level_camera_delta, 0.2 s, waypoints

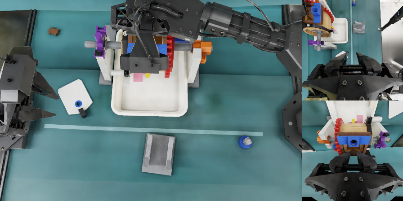R -15 554 357, 1 95 32, -100 -1 4, 20. L -214 534 159, 57 82 -3, -4 0 -100, 32. Camera 785, -1 95 30, 100 1 0

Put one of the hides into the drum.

R500499500500500500511 L500500500500500500501
